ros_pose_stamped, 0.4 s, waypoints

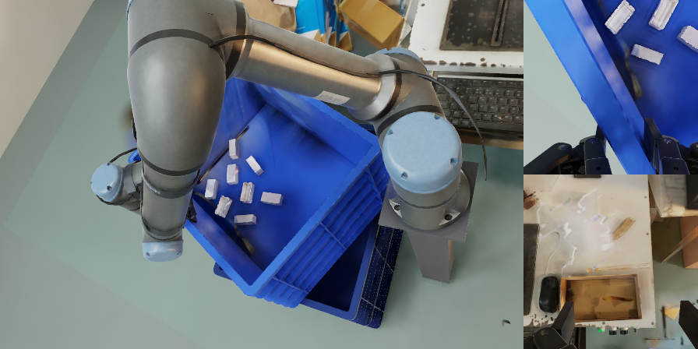R 377 -303 417, 46 1 -89, 2 -100 0, 87. L -165 833 -61, 0 0 -100, 59 -80 0, 35. Camera -282 156 864, 26 46 -85, 30 -87 -38
right_pose: {position: {x: 0.3766, y: -0.3028, z: 0.4170}, orientation: {x: -0.971, y: -0.008, z: -0.239, w: 0.001}}
right_gripper: {position: 0.0874}
left_pose: {position: {x: -0.1654, y: 0.8334, z: -0.0607}, orientation: {x: -0.950, y: -0.312, z: -0.001, w: 0.000}}
left_gripper: {position: 0.0350}

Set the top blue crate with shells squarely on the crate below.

left_pose: {position: {x: -0.1125, y: 0.8997, z: -0.0598}, orientation: {x: -0.995, y: -0.095, z: 0.001, w: 0.002}}
left_gripper: {position: 0.0001}
